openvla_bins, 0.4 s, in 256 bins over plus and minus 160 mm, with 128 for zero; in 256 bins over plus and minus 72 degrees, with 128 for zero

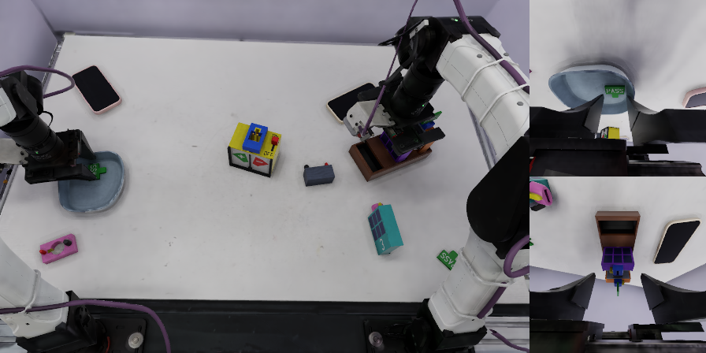R 287 -102 700, -2 43 90, -40 -83 38, 95. L -389 -20 737, -6 43 90, -23 -88 41, 49. Camera 698, 3 -44 -90

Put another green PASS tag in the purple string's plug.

128 128 128 128 128 128 255 128 133 132 127 128 128 130
